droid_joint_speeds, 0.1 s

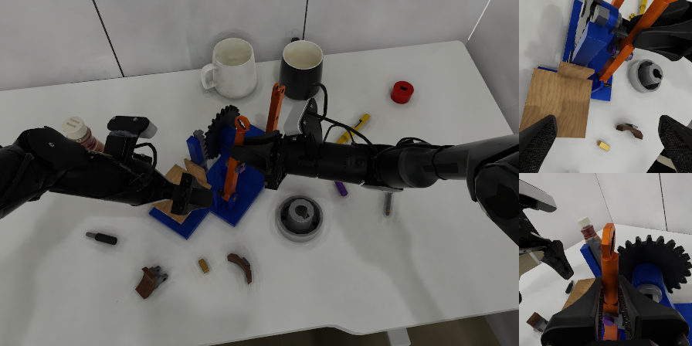R joints 19 122 -60 -58 -61 45, 392 15 137, 33 93 -16, 87 -37 -33, 14. L joints -15 94 -56 -48 42 44, 323 110 135, 20 -58 -79, -47 -76 44, 100. Camera 24 15 687, 50 -4 -86, -8 -100 0

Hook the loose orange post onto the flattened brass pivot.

[-0.01, 0.00, 0.00, -0.01, 0.00, 0.01, 1.00, 0.00, 0.00, 0.00, 0.00, 0.00, 0.00, 0.00]
